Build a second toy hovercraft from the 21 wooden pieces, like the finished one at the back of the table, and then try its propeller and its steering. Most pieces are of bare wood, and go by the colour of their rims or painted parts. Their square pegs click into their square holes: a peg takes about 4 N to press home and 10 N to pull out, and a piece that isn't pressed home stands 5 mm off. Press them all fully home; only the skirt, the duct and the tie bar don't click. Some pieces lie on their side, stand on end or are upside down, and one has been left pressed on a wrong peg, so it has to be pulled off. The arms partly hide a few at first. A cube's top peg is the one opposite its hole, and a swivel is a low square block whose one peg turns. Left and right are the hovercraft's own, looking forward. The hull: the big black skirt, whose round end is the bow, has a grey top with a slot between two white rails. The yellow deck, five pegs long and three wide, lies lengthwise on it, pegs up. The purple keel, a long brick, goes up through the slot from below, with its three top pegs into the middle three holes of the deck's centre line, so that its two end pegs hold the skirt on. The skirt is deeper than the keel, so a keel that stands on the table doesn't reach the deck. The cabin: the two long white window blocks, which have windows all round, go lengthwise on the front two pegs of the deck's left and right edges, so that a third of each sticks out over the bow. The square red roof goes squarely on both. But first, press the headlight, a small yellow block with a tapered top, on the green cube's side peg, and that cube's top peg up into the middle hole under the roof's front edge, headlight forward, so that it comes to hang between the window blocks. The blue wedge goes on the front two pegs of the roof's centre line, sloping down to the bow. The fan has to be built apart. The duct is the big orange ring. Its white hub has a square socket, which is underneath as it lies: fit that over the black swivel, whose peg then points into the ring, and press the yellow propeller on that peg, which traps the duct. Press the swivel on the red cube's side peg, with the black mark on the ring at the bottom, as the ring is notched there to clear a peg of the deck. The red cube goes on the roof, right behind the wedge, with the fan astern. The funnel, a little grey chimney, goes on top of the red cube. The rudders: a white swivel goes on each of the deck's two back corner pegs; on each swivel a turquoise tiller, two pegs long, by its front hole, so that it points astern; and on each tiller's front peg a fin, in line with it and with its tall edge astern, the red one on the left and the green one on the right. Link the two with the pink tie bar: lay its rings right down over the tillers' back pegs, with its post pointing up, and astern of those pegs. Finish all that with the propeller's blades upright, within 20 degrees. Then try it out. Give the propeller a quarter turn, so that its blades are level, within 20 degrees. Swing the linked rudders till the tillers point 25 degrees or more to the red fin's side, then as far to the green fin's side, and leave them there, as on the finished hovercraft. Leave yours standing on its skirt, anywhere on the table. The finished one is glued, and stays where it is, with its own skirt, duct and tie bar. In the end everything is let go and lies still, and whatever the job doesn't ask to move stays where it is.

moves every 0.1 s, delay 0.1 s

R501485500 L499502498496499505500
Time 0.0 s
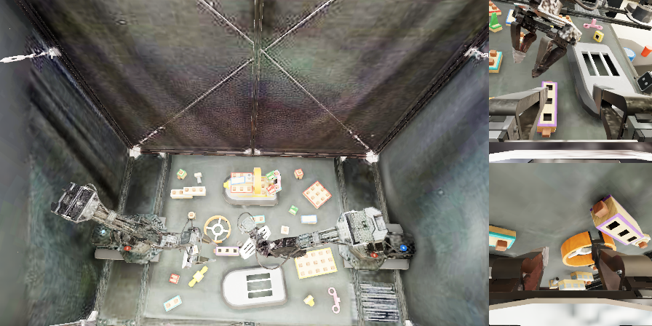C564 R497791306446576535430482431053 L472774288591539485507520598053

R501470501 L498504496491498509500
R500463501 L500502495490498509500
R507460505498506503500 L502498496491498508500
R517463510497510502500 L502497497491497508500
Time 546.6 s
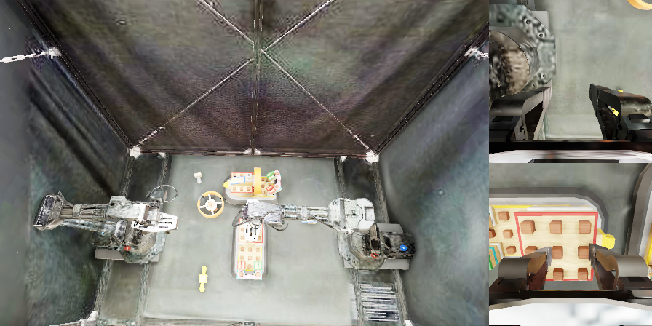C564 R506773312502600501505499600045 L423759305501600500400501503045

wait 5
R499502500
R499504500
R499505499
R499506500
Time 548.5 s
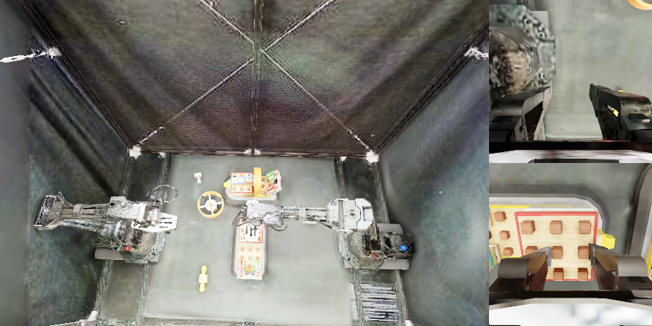C564 R506775313502600501505499600045 L423759305501600500400501503045

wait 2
R501500501500501502490
R500499500500501503490
R500497500500501504490
R500495499500500503490
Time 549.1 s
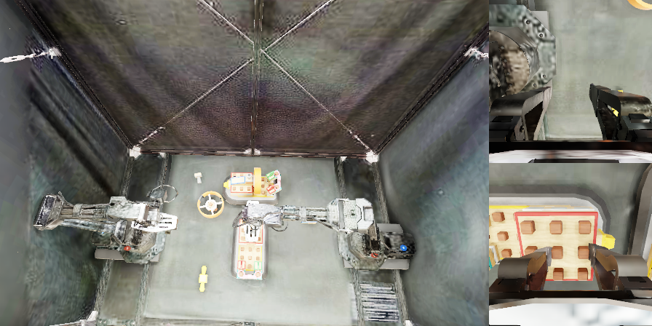C564 R506777313501600501505499600045 L423759305501600500400501503045

R499495500
R500496500
R499494500
R499495499
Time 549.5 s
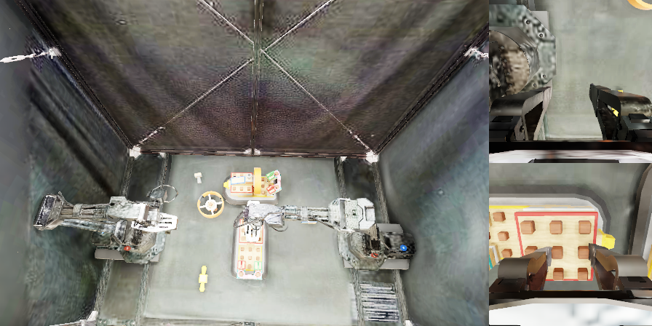C564 R507776312500600501505499600045 L423759305501600500400501503045

R500498500
hold
hold
hold
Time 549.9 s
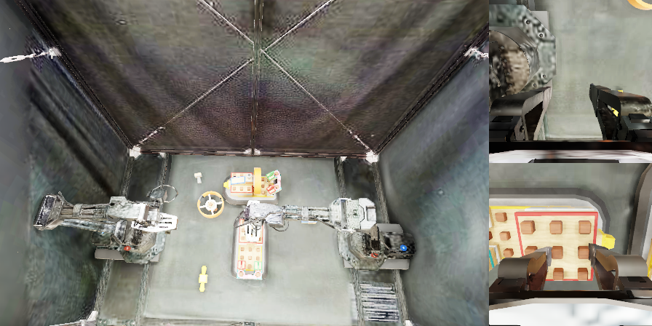C564 R507775312499600501505499600045 L423759305501600500400501503045

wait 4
R500502500
R500503500
R500504500
R500505500500500499490
R500505500
R500507500499500498490
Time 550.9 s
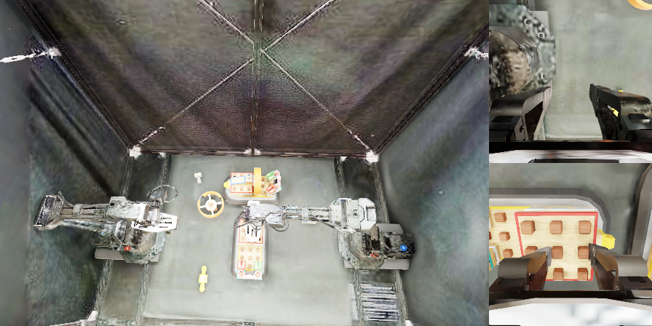C564 R506776312499600501505499600045 L423759305501600500400501503045

R500506500
R500506500
R500506500
R499506500
R499506500
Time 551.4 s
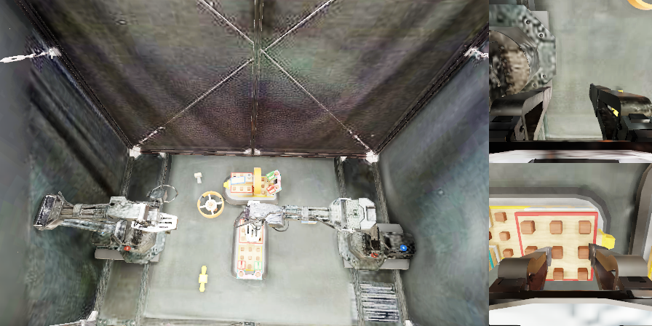C564 R507776312500600500505500600045 L423759305501600500400501503045

R499504501
R499503500
hold
hold
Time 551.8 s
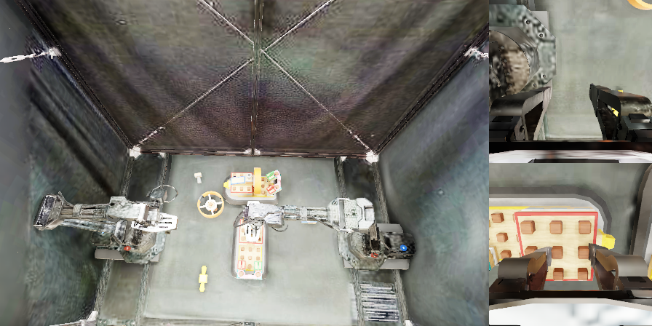C564 R507778313501600500506500600045 L423759305501600500400501503045

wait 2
R501502500
R502505500500500499490
R503507499
R504510499500500497490
R505513499500500497490
R506515498499500496490
R506517498499500496490
R507520498499500495490
R508521498499500494490
R508523498499500494490
R509525499499500494490
R509526498499500494490
R510528498499500493490
R509529498499500494490
R511532497499500493490
R512534497499500492490
R514537497499500491490
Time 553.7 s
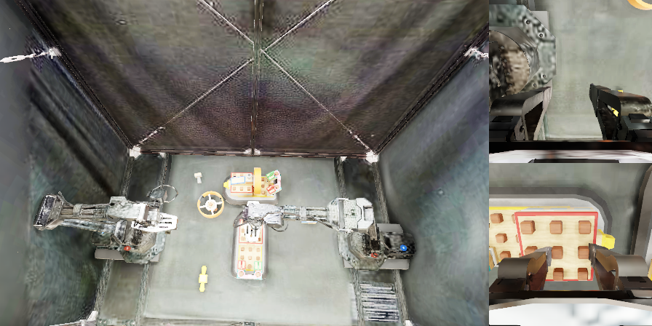C564 R506778313501600500506500600045 L423759305501600500400501503045

R515540497498500490490
R515538497499500490490
R514537496499500490490
R512529497499500492490
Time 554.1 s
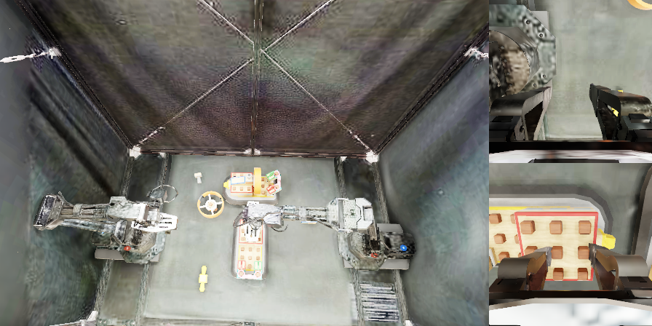C564 R507779313501600500505500600045 L423759305501600500400501503045

R509523497499500494490
R507518498499500496490
R504511499500500498490
R502506499500500499490
R500500499500500501490
hold
R501502499
R501502499
R501502499
R501502499
R501502499
R501502499
R501502499
R501501499500500500514
R501499499500500500509
R500499499500500500508
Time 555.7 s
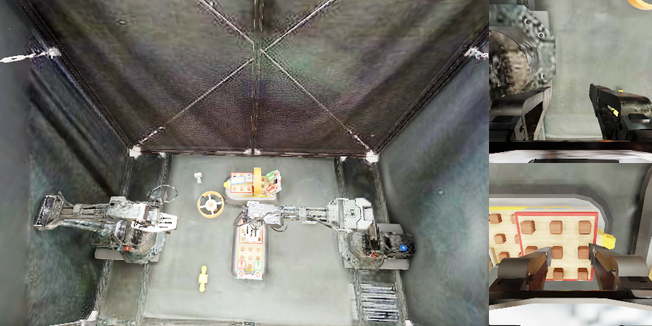C564 R506779312501600499505501600051 L423759305501600500400501503045

hold
hold
hold
R501483501500499501500
R501465501500498500500
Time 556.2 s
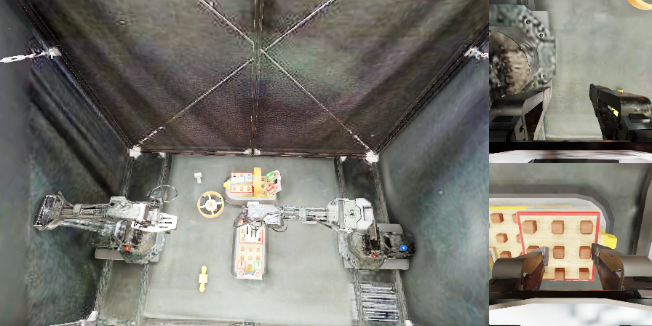C564 R507779312502600499505501600052 L423759305501600500400501503045

R505468504500490501500
R509478508500483502500
R512491510500480502500
R516497510500480501500
